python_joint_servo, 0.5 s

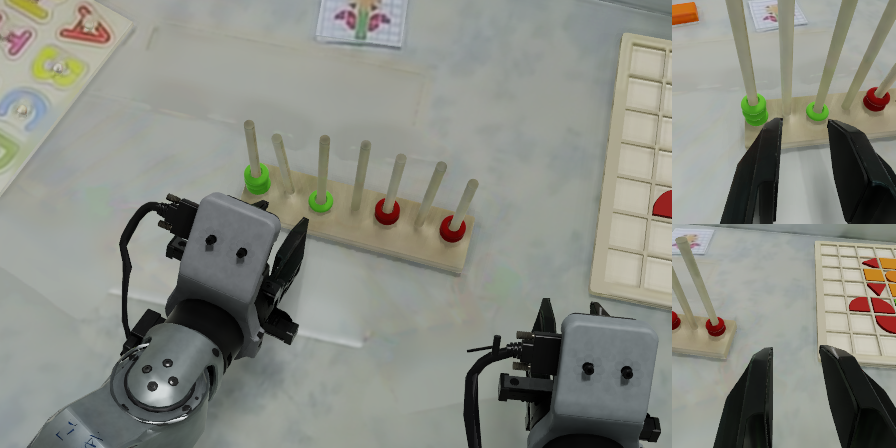R joints -15 -29 13 -33 43 43 -27, 318 -129 88, 90 12 -42, 13 -99 0, 25. L joints -21 17 -18 -17 -24 39 20, 349 75 51, 89 -18 -41, -20 -98 -1, 26. Camera 117 -24 711, 34 9 -94, 24 -97 0
right.servo_j([-0.261, -0.502, 0.222, -0.581, 0.743, 0.754, -0.477])
right.gripper.move(0.025)
left.servo_j([-0.360, 0.288, -0.310, -0.298, -0.417, 0.686, 0.348])
left.gripper.move(0.026)

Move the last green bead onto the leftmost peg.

right.gripper.move(0.024)
left.servo_j([-0.362, 0.197, -0.371, -0.138, -0.339, 0.541, 0.402])
